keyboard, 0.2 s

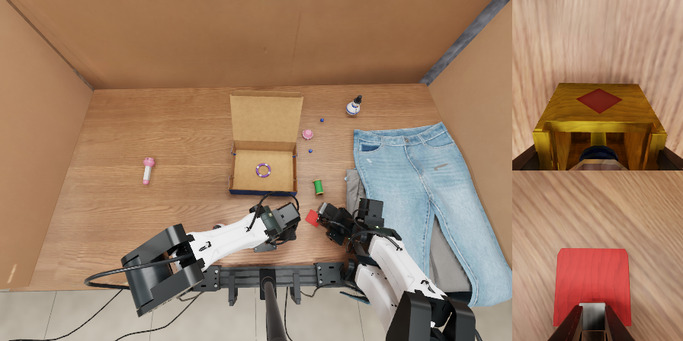R 210 806 130, -52 79 33, 54 0 84, 13. L 12 786 79, 0 100 -1, 12 -1 -99, 54. Camera 826, -1 93 36, 100 1 0

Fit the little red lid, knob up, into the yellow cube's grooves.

R> r14 w1 x11 L> d7 r10 w6 x11
